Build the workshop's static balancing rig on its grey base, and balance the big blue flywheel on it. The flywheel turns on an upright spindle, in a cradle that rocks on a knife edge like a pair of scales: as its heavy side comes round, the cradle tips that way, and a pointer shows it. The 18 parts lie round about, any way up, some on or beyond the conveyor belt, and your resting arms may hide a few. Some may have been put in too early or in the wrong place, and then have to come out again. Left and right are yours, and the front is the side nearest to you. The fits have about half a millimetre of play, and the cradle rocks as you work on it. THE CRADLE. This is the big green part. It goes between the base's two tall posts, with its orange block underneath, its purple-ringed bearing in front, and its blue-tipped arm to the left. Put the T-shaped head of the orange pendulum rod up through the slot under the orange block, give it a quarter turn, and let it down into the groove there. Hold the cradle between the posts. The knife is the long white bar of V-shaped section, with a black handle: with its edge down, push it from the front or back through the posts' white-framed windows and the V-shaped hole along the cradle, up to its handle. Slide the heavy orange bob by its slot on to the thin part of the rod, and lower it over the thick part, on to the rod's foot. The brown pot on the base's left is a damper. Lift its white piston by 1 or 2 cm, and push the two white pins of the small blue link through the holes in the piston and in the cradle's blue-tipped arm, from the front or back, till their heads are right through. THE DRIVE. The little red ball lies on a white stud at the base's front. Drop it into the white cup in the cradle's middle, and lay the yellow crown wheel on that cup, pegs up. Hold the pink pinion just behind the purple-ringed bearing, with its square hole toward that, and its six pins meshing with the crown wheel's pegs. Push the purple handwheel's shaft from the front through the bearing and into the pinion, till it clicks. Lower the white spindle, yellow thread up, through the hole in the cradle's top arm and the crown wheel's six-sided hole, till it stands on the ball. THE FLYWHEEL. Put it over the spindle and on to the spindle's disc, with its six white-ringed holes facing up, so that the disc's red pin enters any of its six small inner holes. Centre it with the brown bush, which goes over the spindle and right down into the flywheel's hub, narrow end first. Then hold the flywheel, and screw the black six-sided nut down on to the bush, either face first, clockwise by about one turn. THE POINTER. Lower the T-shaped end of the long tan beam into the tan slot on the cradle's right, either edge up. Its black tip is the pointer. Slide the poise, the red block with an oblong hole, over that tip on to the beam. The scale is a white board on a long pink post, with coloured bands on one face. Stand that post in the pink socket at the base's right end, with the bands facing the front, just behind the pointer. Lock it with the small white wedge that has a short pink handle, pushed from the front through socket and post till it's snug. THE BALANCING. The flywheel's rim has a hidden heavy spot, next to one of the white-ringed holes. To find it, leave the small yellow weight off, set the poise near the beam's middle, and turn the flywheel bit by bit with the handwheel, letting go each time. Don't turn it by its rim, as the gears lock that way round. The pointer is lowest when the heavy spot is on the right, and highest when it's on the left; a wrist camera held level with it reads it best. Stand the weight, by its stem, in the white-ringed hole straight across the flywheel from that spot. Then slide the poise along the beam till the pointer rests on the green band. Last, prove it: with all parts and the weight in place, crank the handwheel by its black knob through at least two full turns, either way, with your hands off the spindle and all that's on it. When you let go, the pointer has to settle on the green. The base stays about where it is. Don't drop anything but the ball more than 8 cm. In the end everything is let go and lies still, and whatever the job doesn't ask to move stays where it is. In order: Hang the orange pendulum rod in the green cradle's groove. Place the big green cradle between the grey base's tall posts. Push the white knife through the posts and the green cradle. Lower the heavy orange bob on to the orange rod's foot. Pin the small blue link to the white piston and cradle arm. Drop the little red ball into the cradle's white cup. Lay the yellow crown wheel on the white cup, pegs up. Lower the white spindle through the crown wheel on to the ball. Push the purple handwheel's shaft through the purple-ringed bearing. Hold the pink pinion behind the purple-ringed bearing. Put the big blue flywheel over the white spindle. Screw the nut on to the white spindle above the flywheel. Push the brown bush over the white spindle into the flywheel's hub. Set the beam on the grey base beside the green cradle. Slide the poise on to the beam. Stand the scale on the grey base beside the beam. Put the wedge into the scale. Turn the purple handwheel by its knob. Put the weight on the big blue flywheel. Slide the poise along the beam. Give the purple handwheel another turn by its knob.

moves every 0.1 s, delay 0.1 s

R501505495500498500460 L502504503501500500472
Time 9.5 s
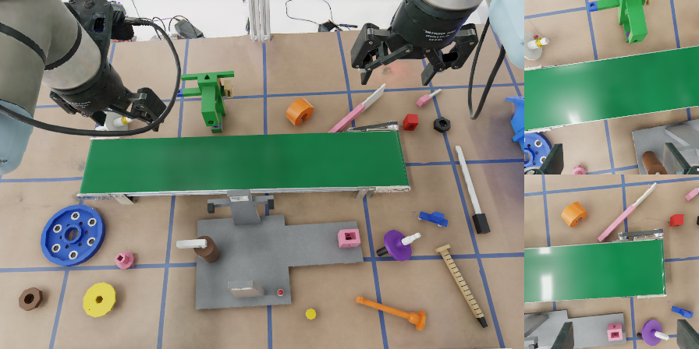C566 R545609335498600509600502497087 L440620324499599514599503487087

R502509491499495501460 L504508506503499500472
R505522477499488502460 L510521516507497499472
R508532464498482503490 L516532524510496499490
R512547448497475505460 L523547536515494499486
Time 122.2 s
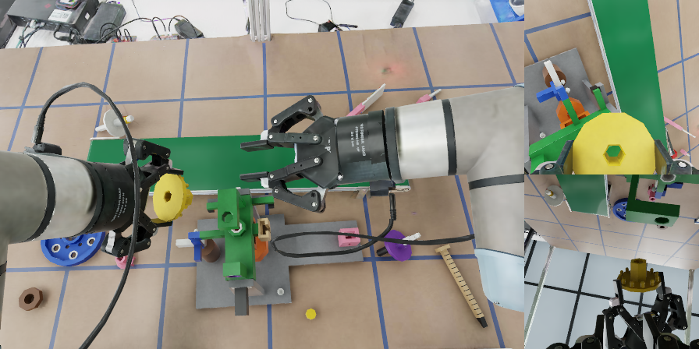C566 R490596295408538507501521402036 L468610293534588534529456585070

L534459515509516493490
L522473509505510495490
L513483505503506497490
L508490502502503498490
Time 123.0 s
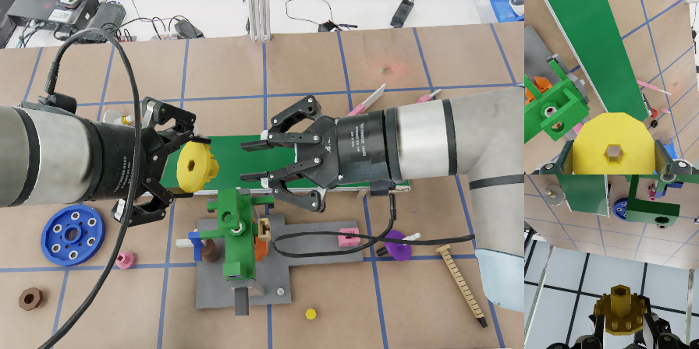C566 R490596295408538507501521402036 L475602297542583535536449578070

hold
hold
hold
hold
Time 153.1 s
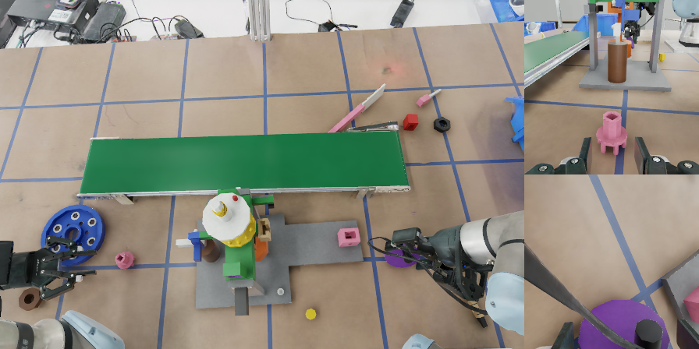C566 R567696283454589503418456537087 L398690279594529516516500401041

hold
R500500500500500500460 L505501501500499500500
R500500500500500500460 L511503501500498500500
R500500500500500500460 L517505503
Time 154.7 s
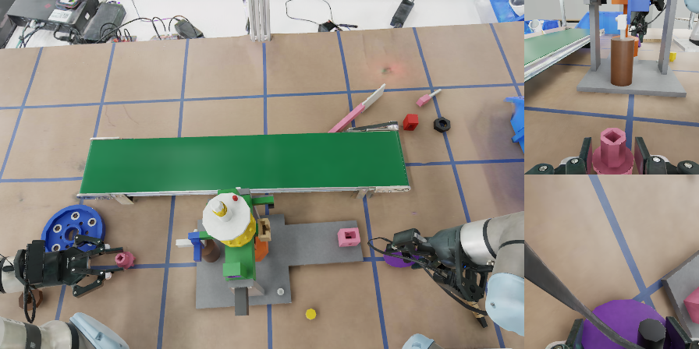C566 R567696283454589503418456537072 L412695282594529519520500402041

hold
L500500501500500500473
L500500500500500500478
L500500500500500500478
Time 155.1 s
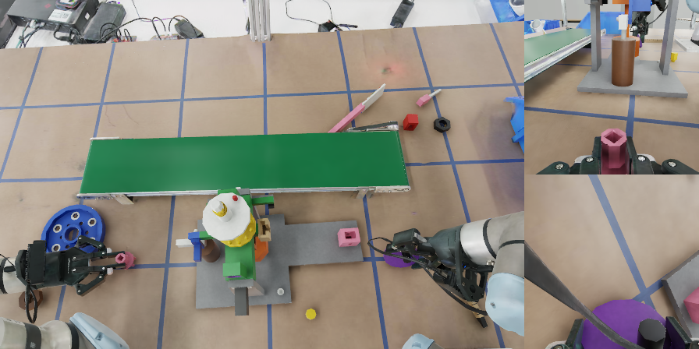C566 R567695283454589503418456537072 L412695282594529519520500402022

L500500500500500500478
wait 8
R501493501 L500493500
R501487500 L500487500
R499473501 L501474502500501500490
R497461501 L502464503500502501490
R486449501500498498490 L507459510502505505490
R476441500500497496490 L511457516504508508490
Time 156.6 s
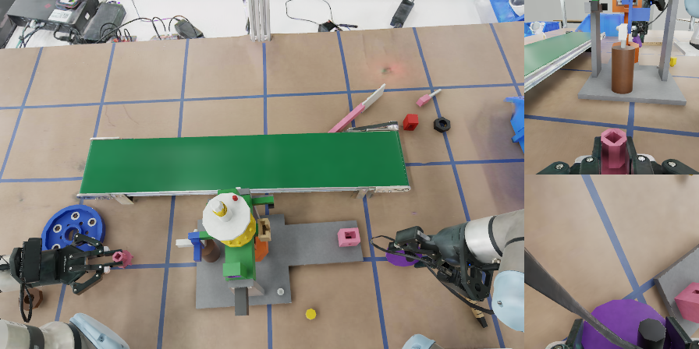C566 R567689283454589503418457537072 L413688282594530518519500402022

R459433494500494492490 L514453524509515515490
R445428489501493489490 L515450530513522520490
R432428480503491487490 L517443533519529526490
R424429473505490485490 L519437534523534530490
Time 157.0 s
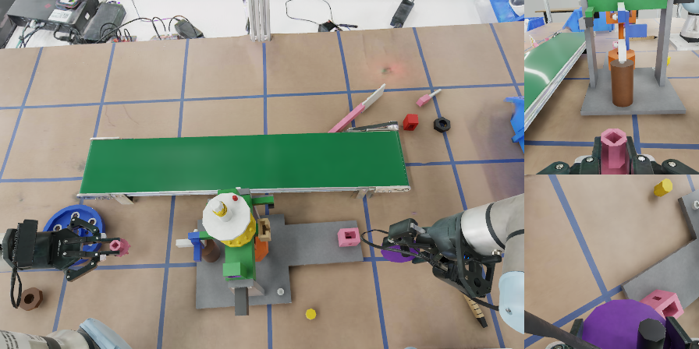C566 R555671281462593501412464532072 L416676289590544506501511401022

R418433465509490485490 L525432530527537532490
R415437460513490486490 L529428527529539534490
R413442455517491489490 L536425520531539534490
R411446453520491493490 L541424514533539534490
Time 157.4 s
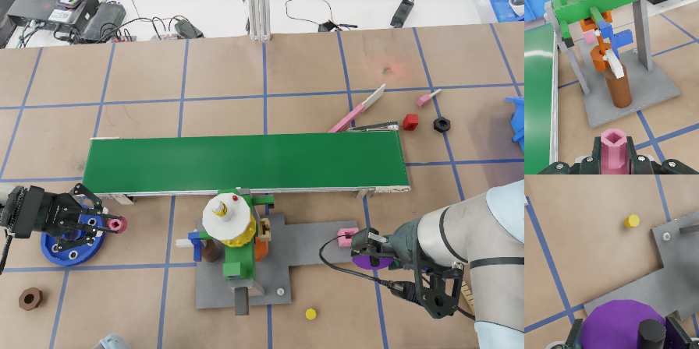C566 R537658273473596505407472523072 L421662295576564493470527409022

R410450450522492498490 L548426505535539533490
R409454447523492503490 L554428498537538532490
R408458443523492508490 L559436488538537530490
R408462440522493513490 L563442479539536528490
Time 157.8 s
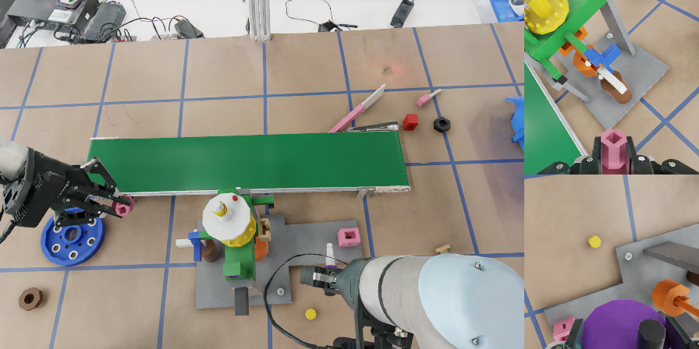C566 R513645260473594523405470510072 L435643296550586495431537438022

R413469441519493516490 L564456469539532524490
R418477442516494518490 L564469461538530521490
R430486452511495517490 L561487453535526516490
R441494462508495516490 L559501448533523513490
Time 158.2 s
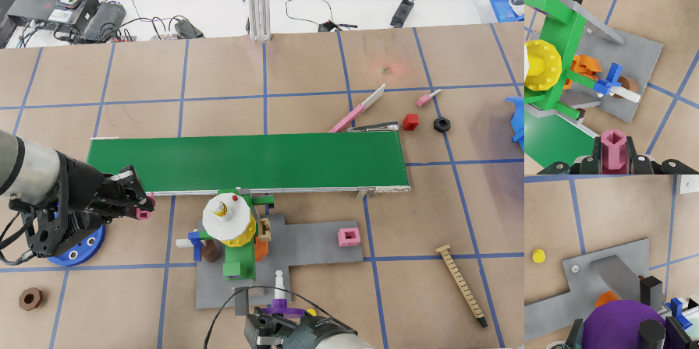C566 R494639247459585534410457500072 L450634288534593513412536470022

R454501477505496513490 L552513448528519507490
R463507490504497510490 L546520451524515503490
R475507502502498507490 L542518463518510496490
R484506509501499504490 L540514474512506490490
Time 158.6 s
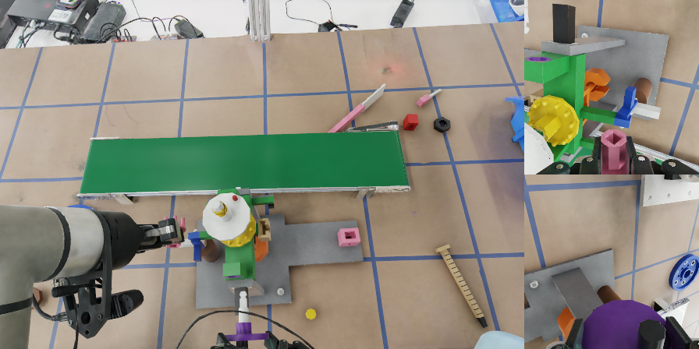C566 R484640244451579536414449496072 L462638277533590528408537490022

R491504509 L535508484507504487490
R496502507 L530503492504502486490
R498501504 L521501496502501489490
R499500502 L513500498501500493490
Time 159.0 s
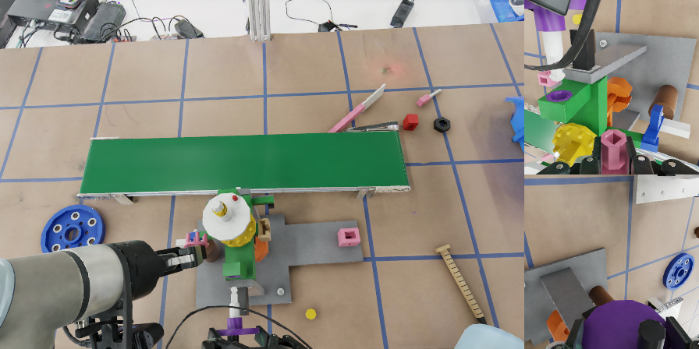C566 R483641246450579536415448495072 L470639274543585531412547495022

L507500499501500496490
L503500500
hold
hold
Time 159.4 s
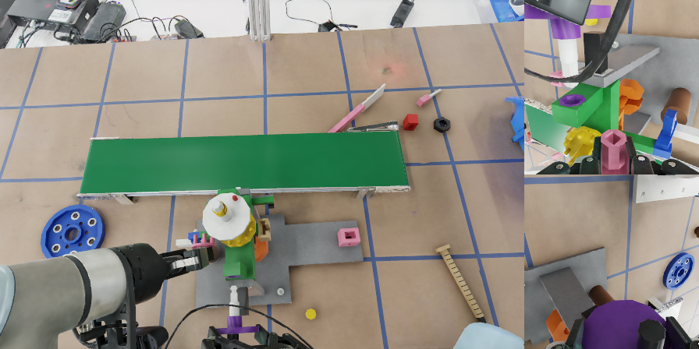C566 R483641246450579536415448495072 L471639274545583532413549495022

hold
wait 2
R500500501 L503500500500500499490
R500500502 L506500501500500497490
R500500503 L511499501500501494490
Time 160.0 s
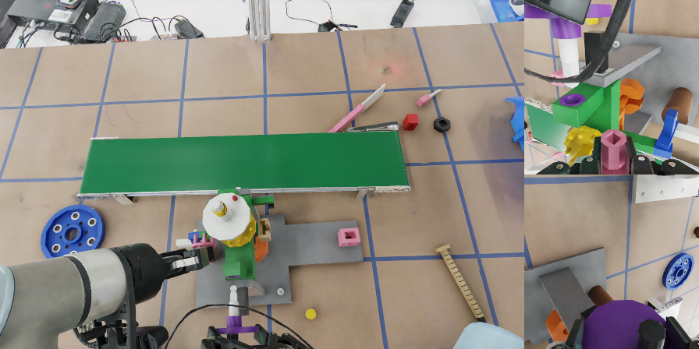C566 R482641246450579536415448495072 L471639274546583532413550495022

R500500504 L515499501500501492490
R500499504 L519498501500501490490
R500499505 L521498501500500488490
R500499504 L523498501500500487490
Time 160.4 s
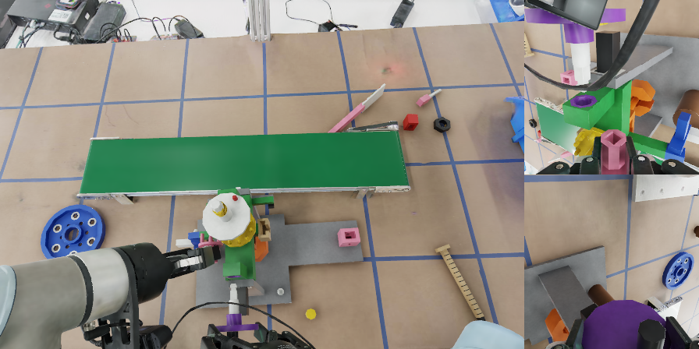C566 R482640247450579536415448495072 L475639274552579532417556496022

R501500504501500500490 L524497501500500486490
R501501503 L522498501500500487490
R501501502 L519498501500500488490
L514498501500500492490
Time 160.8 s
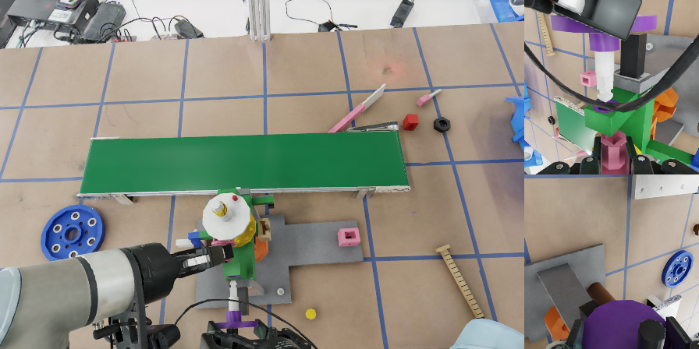C566 R482640248449578536415448495072 L481638275561572532424565496022

L509499500500500495490
L505501500
L503503499
L502505499
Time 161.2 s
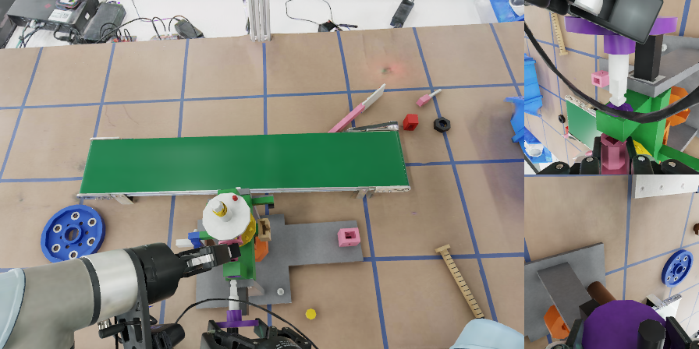C566 R482640248450578536415448495072 L483638275563570532427568496022

L502507498
L502507497
L502506497
L501504497
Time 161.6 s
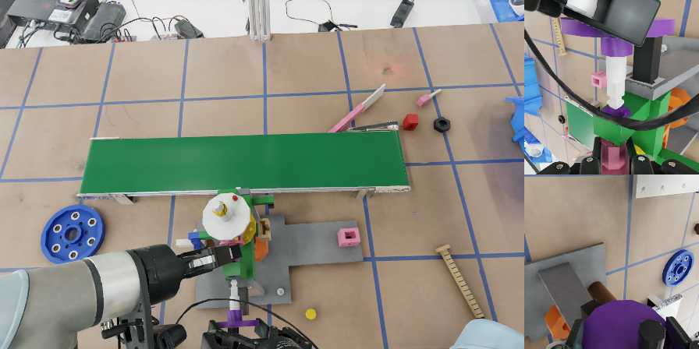C566 R483641248450578536415448495072 L483639274563570532427568496022

L501503498
L500502498
hold
hold
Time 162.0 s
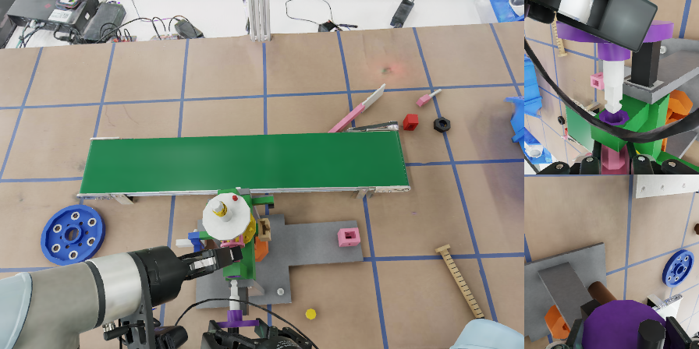C566 R483641248450578536415448495072 L483640274563570532427568496022

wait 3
R499500503
R499500506 L501501499
R499500508
R499499510
R499499510
R499499510
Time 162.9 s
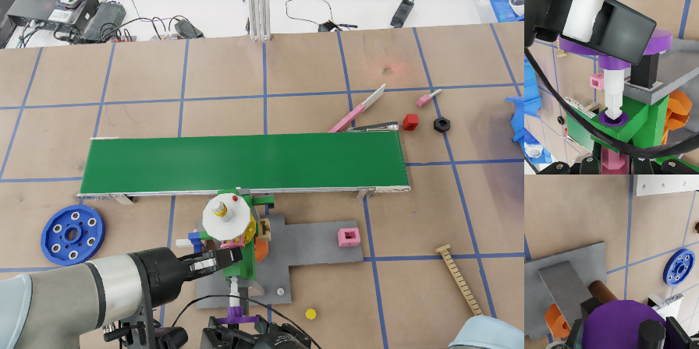C566 R482641250450579536415448495072 L483640274563570533427568496022

R499499508
R499499507
R499499507
R499499507
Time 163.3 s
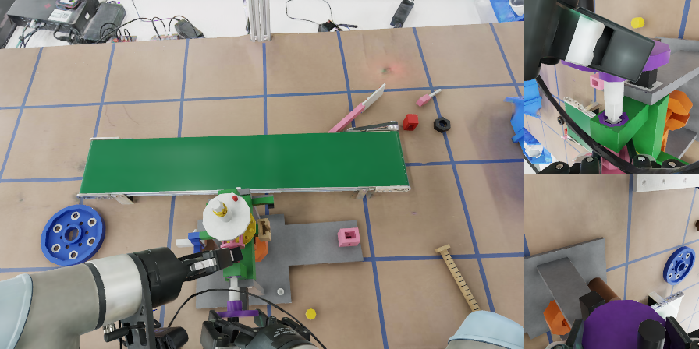C566 R482641252450579536415448495072 L483640274563570533427568496022

R500499507
R500499506
R500499506
R499500505
